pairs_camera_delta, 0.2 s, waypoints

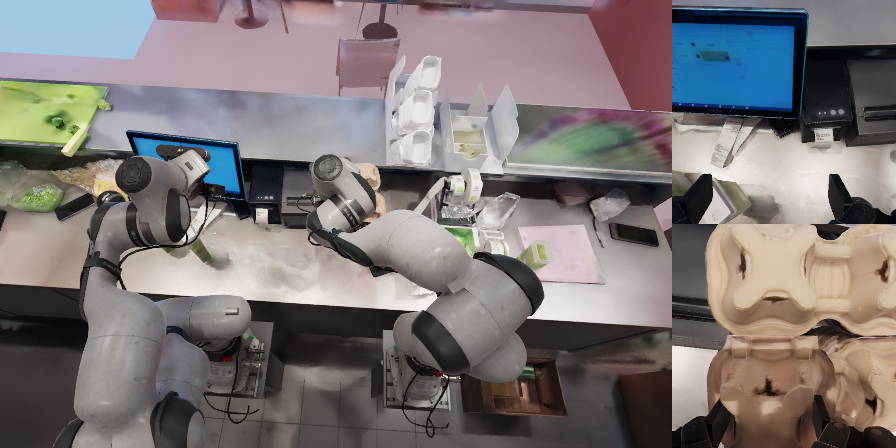R 2 -62 1137, 6 19 98, 99 -13 -4, 67. L -377 -96 1000, 0 -2 100, 100 9 0, 89. Camera 1250, 2 -47 -88

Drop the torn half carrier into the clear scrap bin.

R: position x=+18 y=+16 z=-56 rotation rx=-3.5 ry=-1.5 rz=-0.4 grip=-1
